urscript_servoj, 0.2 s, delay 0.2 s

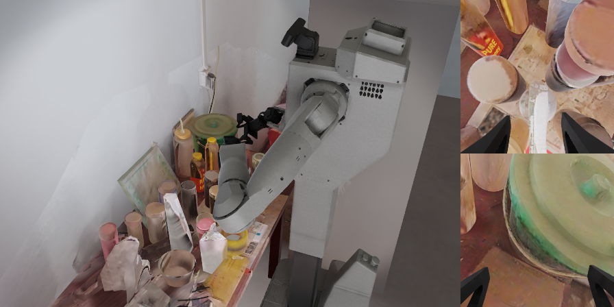R joints 26 -8 0 130 32 -46 27, 439 -235 187, 78 2 -63, 32 -87 37, 89. L joints 42 69 -75 -137 63 47 -8, 353 95 241, 27 -50 -82, -88 -47 0, 46. Camera -231 1540 1373, 31 -77 -56, -93 -37 0
servoj([0.4510, -0.1465, -0.0032, 2.2616, 0.5557, -0.8102, 0.4796]) # right
rq_move(2) # right
servoj([0.7244, 1.2048, -1.3013, -2.3880, 1.0980, 0.8167, -0.1481]) # left
rq_move(125) # left

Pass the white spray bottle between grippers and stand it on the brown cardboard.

servoj([0.7860, 1.2151, -1.3750, -2.3928, 1.1225, 0.8010, -0.1666]) # left
rq_move(124) # left
